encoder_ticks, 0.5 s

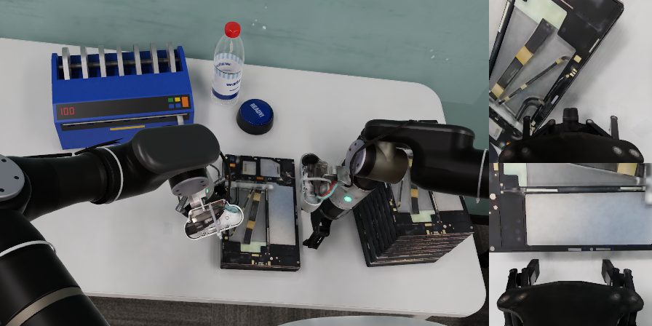R joints 93 31 -119 -92 56 44 28, 400 -74 40, 2 21 -98, 100 -9 0, 70. L joints -87 37 120 -90 17 -14 -37, 436 118 35, 15 -25 -96, -47 83 -29, 0. Camera -4 206 932, 52 -15 -84, -7 -99 13
3101,2403,691,997,2687,2551,2367,70,1054,2469,3409,1023,2246,1885,1632,0

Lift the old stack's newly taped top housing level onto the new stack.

3094,2388,699,1005,2692,2559,2361,70,1056,2456,3407,1023,2240,1896,1627,0
